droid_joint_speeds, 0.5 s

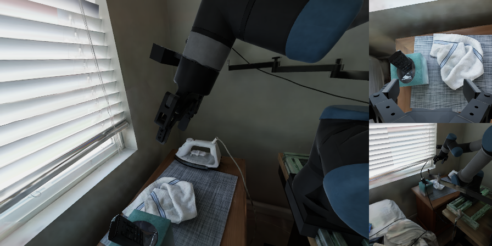R joints -196 -122 145 -136 -79 -5, 359 87 346, 42 8 -90, -11 -98 -14, 85. Camera 227 361 490, 33 -87 -38, -94 -32 -7

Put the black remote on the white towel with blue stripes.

[0.09, 1.27, 0.45, -2.12, 0.43, -0.65, 0.00]
